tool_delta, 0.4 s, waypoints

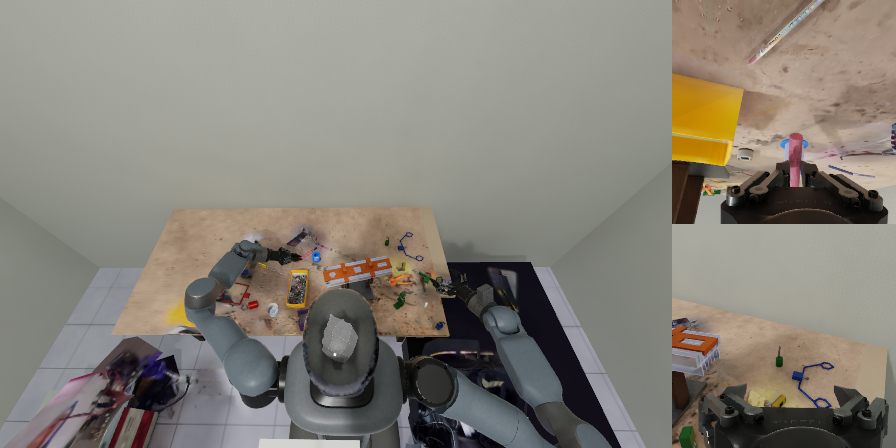R 397 1030 546, -38 43 82, 91 0 42, 93. L -215 1197 734, 80 55 23, -28 1 96, 13. Camera 1254, -2 78 62, 100 3 0

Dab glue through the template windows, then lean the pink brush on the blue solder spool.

R499500500500500500501 L505501503499500500487
